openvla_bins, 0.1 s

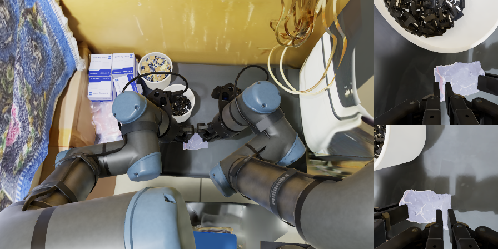R 61 39 1015, -36 32 88, 93 7 36, 8. L -10 45 1015, 39 27 88, 92 -17 -35, 8. Camera 1014, -2 -32 -95

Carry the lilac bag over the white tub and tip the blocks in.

128 128 129 128 128 128 1 128 129 128 128 128 128 1
